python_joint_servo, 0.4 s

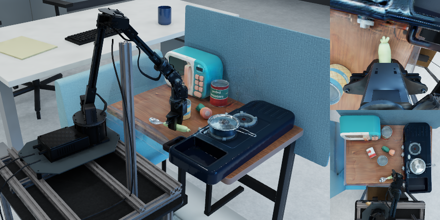R joints -21 14 35 2 39 50, 256 -91 38, 1 0 -100, -95 -31 0, 21. Camera -464 -926 693, 55 68 -48, 78 -63 0
arm.servo_j([-0.359, 0.241, 0.616, 0.038, 0.680, 0.876])
arm.gripper.move(0.021)

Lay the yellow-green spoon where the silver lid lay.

arm.servo_j([-0.380, 0.300, 0.604, 0.041, 0.635, 0.842])
arm.gripper.move(0.000)
